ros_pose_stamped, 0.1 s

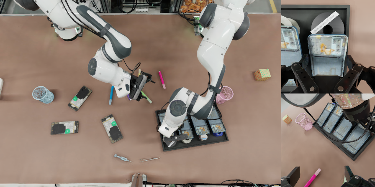R 537 68 208, 2 70 -72, 80 -44 -41, 85. L 722 179 40, 11 1 -99, 16 -99 0, 84. Camera 861 30 1063, -34 -1 -94, -1 100 -1
right_pose: {position: {x: 0.5366, y: 0.0679, z: 0.2078}, orientation: {x: -0.830, y: -0.412, z: -0.176, w: 0.332}}
right_gripper: {position: 0.0850}
left_pose: {position: {x: 0.7221, y: 0.1794, z: 0.0395}, orientation: {x: -0.995, y: -0.082, z: -0.053, w: 0.002}}
left_gripper: {position: 0.0844}

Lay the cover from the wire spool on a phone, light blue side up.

right_pose: {position: {x: 0.5367, y: 0.0679, z: 0.2079}, orientation: {x: -0.830, y: -0.412, z: -0.176, w: 0.331}}
left_pose: {position: {x: 0.7221, y: 0.1795, z: 0.0366}, orientation: {x: -0.995, y: -0.082, z: -0.053, w: 0.001}}
